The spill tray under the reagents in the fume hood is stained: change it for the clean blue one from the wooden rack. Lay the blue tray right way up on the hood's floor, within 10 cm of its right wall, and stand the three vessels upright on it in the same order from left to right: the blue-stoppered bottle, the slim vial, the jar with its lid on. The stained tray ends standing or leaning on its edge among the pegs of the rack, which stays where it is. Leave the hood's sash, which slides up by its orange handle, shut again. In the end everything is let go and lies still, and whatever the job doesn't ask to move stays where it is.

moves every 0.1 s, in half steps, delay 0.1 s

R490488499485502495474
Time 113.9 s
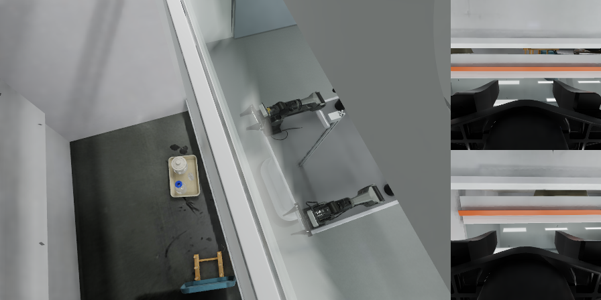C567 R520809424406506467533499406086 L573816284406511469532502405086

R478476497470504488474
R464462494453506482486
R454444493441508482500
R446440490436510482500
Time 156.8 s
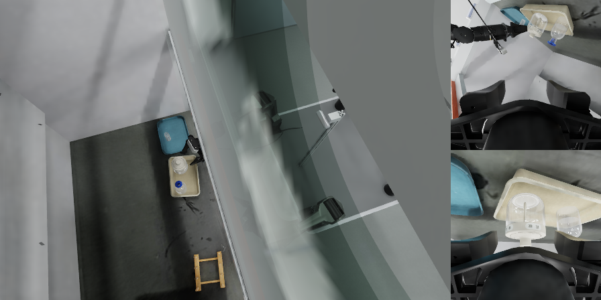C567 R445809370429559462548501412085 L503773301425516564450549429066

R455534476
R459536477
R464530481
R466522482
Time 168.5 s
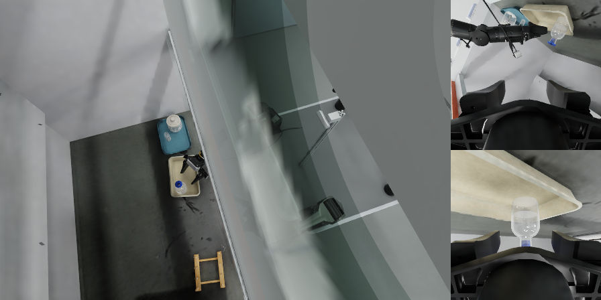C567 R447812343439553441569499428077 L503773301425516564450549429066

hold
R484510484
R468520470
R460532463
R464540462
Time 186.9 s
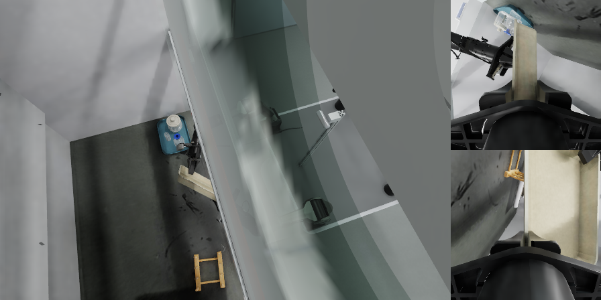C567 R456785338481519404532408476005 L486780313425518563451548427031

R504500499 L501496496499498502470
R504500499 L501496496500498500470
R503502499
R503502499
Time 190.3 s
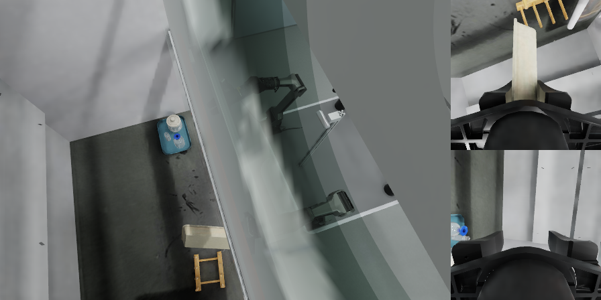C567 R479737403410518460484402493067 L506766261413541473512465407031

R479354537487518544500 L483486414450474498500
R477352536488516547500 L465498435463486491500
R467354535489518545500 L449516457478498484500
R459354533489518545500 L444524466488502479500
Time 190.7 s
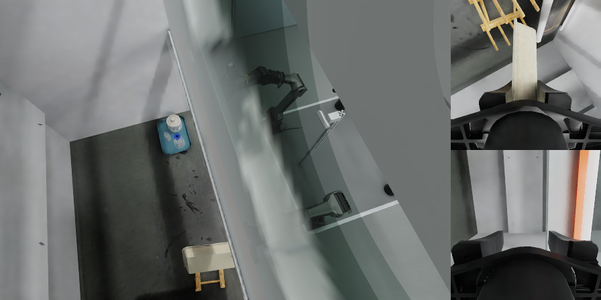C567 R483712407407496463502400505067 L505770251421544457521453414031

R441370518493516533500 L456506474485506488500
R424388506500514523500 L469488479482506498500
R428436501506512515500 L480472478478504507500
R435480503508512509500 L483464475475502511500
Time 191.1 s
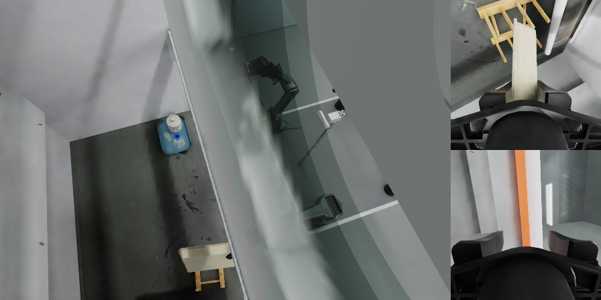C567 R480692408408483465513402512067 L502775251425554461514455412031

R445500506508514507500 L483464475475502511500
R451498508508514509500 L482464477475502511500
R455496508507512511500 L482466479477502511500
R455496508506512513500 L485470482482502511500
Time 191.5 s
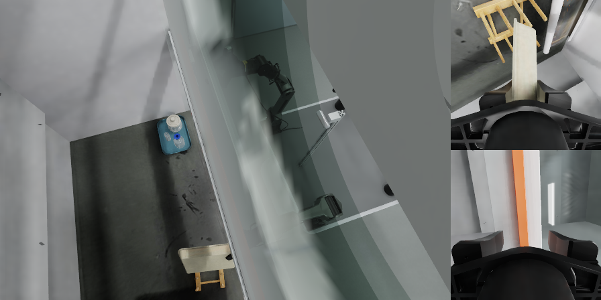C567 R478693408407486466511401510067 L501774250424551459514452414031

R462494506504510512500 L489476488487502508500
R476488509502508511500 L494484494492500504500
R491488508501506509500 L497492497
R501488504500502506500
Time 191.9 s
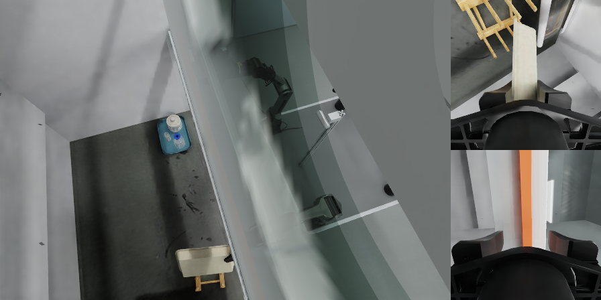C567 R472693408406483469515401508067 L499771248423546457515447416031

R506492502
R504496499
R504498499
R504498499
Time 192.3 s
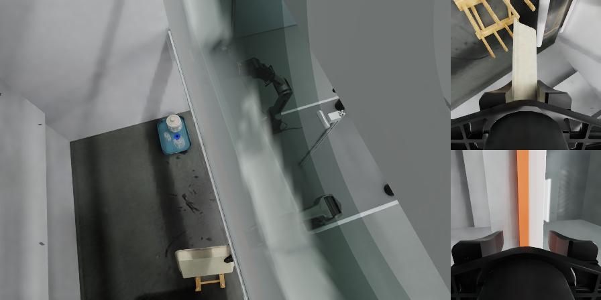C567 R472692409406482470517402507067 L499771248423546456515447416031

R504498499
R500498500 L497512501502504494500
R496498499 L496522501506506489500
R492496497 L495538502505506487500
R487496494 L497550503506502489500
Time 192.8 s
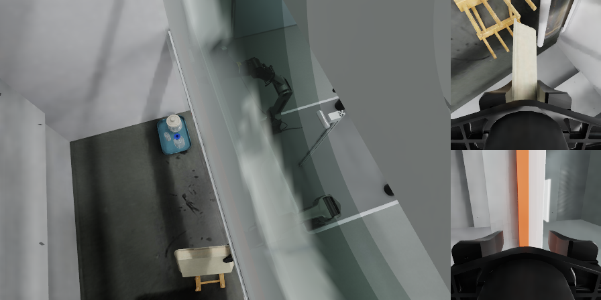C567 R472692409407481470518402508067 L498773248423549459512448416031

R484500492 L499556504503500491500
R482504492 L496562505503500492500
R482504492 L496560501504500495500
R484502492 L494558500505500498500
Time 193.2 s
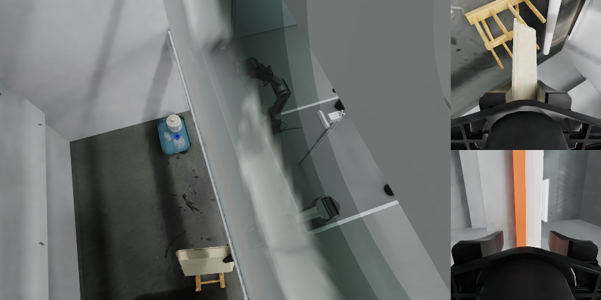C567 R470691408407480470518402508067 L498782248426553459510449415031

R486502493 L496558494513498498500
R486502493 L496558486520498498500
R486502493 L499554478528498499500
R486502493 L502548475534500499500
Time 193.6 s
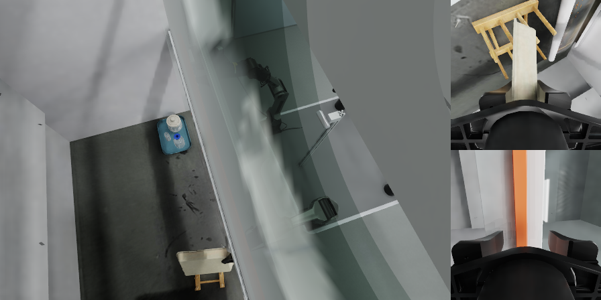C567 R468690407407480470518402508067 L497791246427557463511456411031

R487502494501500496481 L505536474537500502500
R487500494501500496481 L505524474539502505500
R489502494501500498490 L506516477539502505500
R489502494 L506514477540502505500
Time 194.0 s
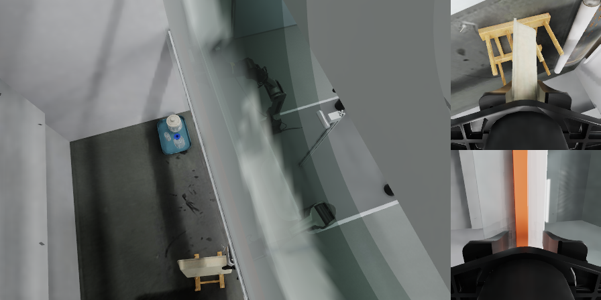C567 R465690407407481470518402508049 L498796240426562472512471405031

R489502494 L503510491528502503500
R489500494 L503504503518504502500
R496500494 L502498511510504501500
L500494517508504501500
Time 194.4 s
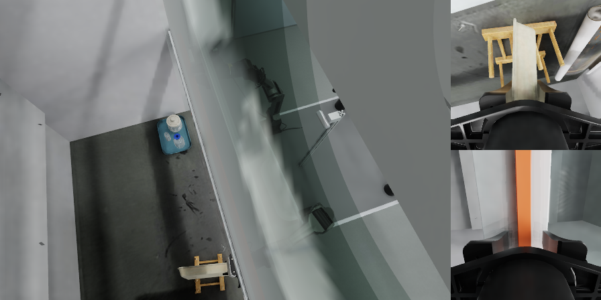C567 R463691406407481470518402508049 L498799236426564478514483402031

R503498499 L500494519508504501500
R504498499 L500494517508504501500
R504498499 L501496515508502503500
R504500499 L501496511
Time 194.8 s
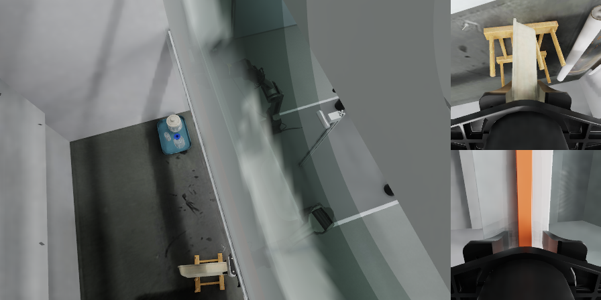C567 R463691406406481470517402507049 L498799237426564481512485402031

R504498499 L502496507
L502498505
L503498503
hold
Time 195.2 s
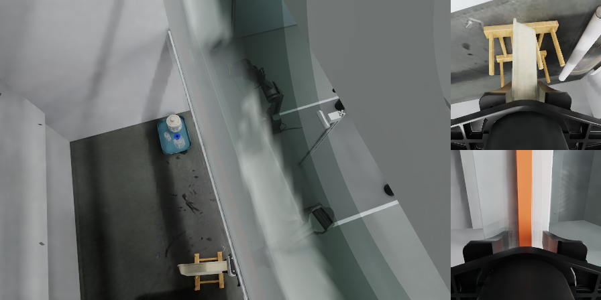C567 R463691406406482470517402507049 L498798238425564482512486402031

hold
hold
hold
R502500501500500500464 L500502500500500500528
R502500501500500500464 L500502500500500500528
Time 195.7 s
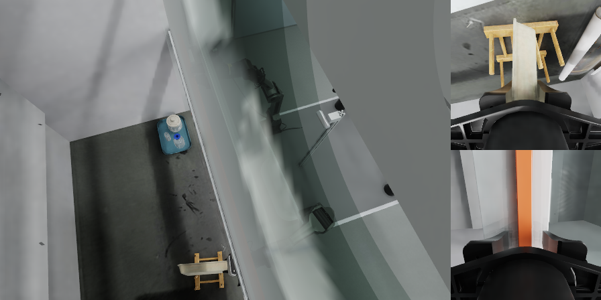C567 R463691406406482470517402507035 L498798238425564482512487402040

R500500500500500500478 L500502500500500500518
R502498501500500500495
R502498501498500499495
R502498501498500499495
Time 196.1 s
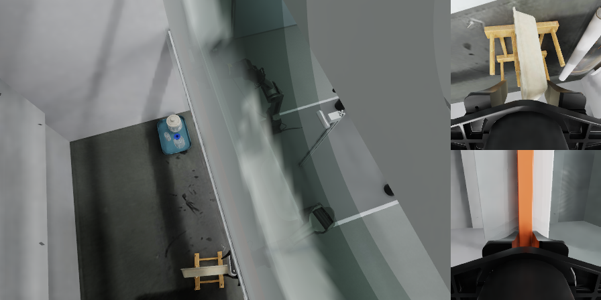C567 R463691406406482470517402506018 L498798238425564482512487402058

R502498501498500499505
L518484504
L537466509
L562446515
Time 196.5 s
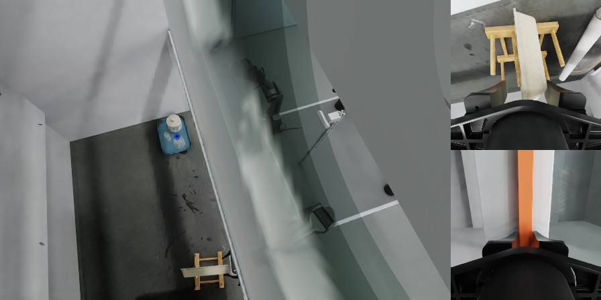C567 R463691406406482470517402506018 L500797239425564482512487402058

L576434518
L589438537502498501500
L593444555506494502500
L589466579512488508500
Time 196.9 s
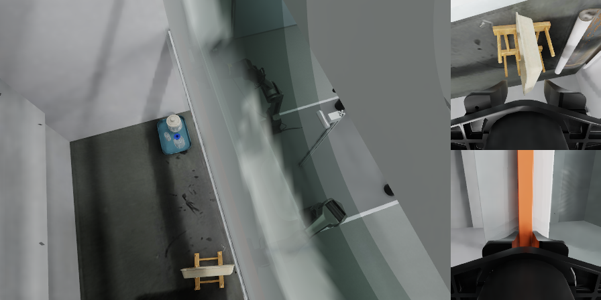C567 R463691406406482470517402506018 L515783244423561480514486402058

L584484594515484512500
L575498602516482514500
L570498598514480515500
L558498583512480515500
